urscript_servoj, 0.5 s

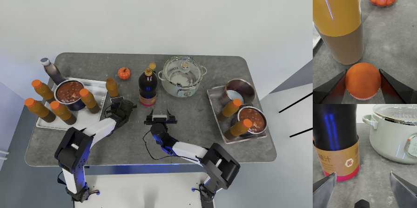R joints 47 99 43 33 45 17, 383 -76 117, 95 -1 -31, -1 -100 -1, 70. L joints -30 112 65 1 -32 -28, 462 142 48, 75 17 -64, 20 -98 -2, 40. Camera 6 0 949, 45 -6 -89, -3 -100 5
servoj([0.8270, 1.7249, 0.7524, 0.5739, 0.7860, 0.2990]) # right
rq_move(53) # right
servoj([-0.5188, 1.9606, 1.1338, 0.0261, -0.5569, -0.4823]) # left
rq_move(139) # left

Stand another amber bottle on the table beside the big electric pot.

servoj([0.4630, 1.2450, 0.7378, -0.0251, 0.5290, 0.2907]) # right
rq_move(56) # right
servoj([-0.4970, 2.0745, 1.0880, 0.2264, -0.5149, -0.4227]) # left
rq_move(255) # left
